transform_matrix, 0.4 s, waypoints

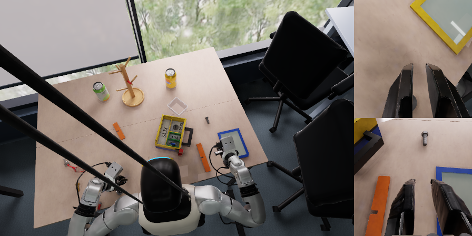R 244 -253 100, 82 18 -54, 21 -98 -1, 18. L 138 194 65, 30 -49 -82, -63 -75 21, 13. Camera -87 -39 1041, 46 -3 -89, -11 -99 -2
right matrix: 0.525 0.212 0.824 0.244 0.106 -0.977 0.183 -0.253 0.844 -0.009 -0.536 0.100; gripper: 0.018
left matrix: 0.720 -0.628 0.296 0.138 -0.453 -0.748 -0.485 0.194 0.526 0.215 -0.823 0.065; gripper: 0.013

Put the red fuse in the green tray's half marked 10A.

right matrix: 0.527 0.211 0.823 0.244 0.105 -0.978 0.183 -0.253 0.843 -0.009 -0.537 0.100
left matrix: 0.794 -0.251 0.555 0.024 -0.204 -0.968 -0.145 0.326 0.573 0.002 -0.819 0.057
